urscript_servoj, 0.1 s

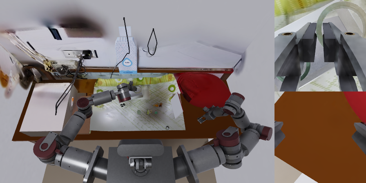R joints 135 -28 -86 -122 83 130 12, 319 -460 148, 31 2 -95, 62 -76 19, 82. L joints 6 95 -1 -48 -63 63 -60, 582 43 89, 46 -18 -87, -27 -96 6, 8. Camera -120 0 1280, 49 1 -87, -1 -100 -2
servoj([2.3628, -0.4877, -1.5091, -2.1317, 1.4546, 2.2659, 0.2010]) # right
rq_move(1) # right
servoj([0.1129, 1.6498, -0.0118, -0.8294, -1.0930, 1.0988, -1.0499]) # left
rq_move(231) # left

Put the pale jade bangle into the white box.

servoj([2.3552, -0.4792, -1.5054, -2.1254, 1.4542, 2.2578, 0.1912]) # right
servoj([0.1674, 1.6427, 0.0124, -0.8038, -1.0728, 1.0329, -1.0229]) # left
rq_move(255) # left
